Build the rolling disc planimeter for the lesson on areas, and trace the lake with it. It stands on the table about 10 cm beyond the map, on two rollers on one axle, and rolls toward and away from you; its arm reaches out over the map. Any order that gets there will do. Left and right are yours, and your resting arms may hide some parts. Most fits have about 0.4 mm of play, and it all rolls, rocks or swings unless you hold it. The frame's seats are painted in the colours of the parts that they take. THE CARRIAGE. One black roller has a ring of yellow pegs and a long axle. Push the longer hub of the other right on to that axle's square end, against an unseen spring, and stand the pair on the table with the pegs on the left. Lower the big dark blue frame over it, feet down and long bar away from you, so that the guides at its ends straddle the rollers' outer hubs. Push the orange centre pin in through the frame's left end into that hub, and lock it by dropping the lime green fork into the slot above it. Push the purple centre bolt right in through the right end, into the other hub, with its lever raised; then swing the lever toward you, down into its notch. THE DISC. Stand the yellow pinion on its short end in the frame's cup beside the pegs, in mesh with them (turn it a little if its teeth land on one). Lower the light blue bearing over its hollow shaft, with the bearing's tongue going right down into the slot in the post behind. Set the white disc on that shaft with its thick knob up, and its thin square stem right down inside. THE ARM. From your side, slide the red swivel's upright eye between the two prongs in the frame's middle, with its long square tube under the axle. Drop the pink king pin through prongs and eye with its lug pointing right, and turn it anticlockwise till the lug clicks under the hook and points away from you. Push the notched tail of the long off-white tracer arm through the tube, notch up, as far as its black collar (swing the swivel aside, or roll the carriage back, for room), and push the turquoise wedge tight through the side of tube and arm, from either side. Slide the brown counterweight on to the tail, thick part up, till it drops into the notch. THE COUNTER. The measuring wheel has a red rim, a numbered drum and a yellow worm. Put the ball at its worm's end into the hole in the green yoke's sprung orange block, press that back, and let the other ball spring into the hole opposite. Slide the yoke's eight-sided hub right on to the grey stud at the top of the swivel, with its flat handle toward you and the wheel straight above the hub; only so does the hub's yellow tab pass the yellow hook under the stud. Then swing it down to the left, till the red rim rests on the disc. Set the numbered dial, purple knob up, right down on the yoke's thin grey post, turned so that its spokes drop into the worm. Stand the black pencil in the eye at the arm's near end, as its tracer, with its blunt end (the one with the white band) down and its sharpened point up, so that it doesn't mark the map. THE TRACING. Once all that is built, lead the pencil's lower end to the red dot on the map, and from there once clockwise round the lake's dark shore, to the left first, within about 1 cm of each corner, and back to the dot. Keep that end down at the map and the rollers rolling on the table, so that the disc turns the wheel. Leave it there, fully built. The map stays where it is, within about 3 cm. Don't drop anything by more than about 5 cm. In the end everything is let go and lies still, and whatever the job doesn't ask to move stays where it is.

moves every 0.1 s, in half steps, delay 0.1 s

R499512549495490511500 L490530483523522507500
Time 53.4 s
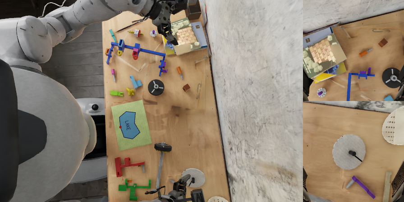C579 R541691197578560518522500402121e422684177 L529655346580559486483500402121e415662358

R497526600493482523500 L479560466543546516500
R500526628492478525500 L474576461552554523500e484428566
R502524628493476523500 L474576461553552521500e495416571
R497524615490474524500 L470578462555554521500
R494524603486472525500 L470578460555554521500
